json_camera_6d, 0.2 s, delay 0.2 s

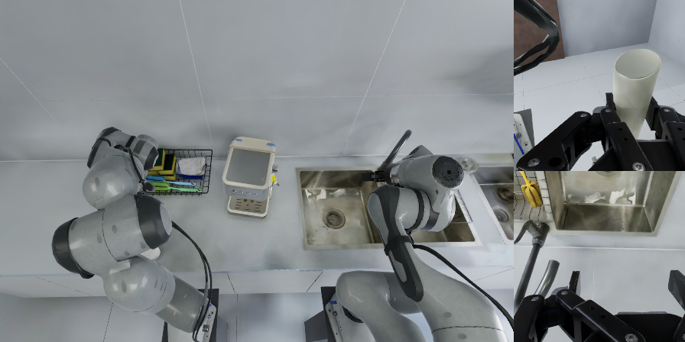R 410 19 935, 0 5 100, -100 4 0, 88. L -498 202 925, -33 92 -21, -94 -29 20, 32. Camera 1194, -1 -54 -84
{"right": {"position": [0.410, 0.019, 0.935], "rotation": [0.039, 0.998, -0.051, -0.999, 0.039, -0.002], "gripper": 0.088}, "left": {"position": [-0.498, 0.202, 0.925], "rotation": [-0.118, -0.265, -0.957, -0.938, -0.288, 0.195], "gripper": 0.032}}

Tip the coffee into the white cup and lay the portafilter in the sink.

{"right": {"position": [0.410, 0.019, 0.935], "rotation": [0.039, 0.998, -0.051, -0.999, 0.039, -0.002], "gripper": 0.088}, "left": {"position": [-0.476, 0.198, 0.931], "rotation": [0.062, -0.318, -0.946, -0.924, -0.377, 0.066], "gripper": 0.000}}
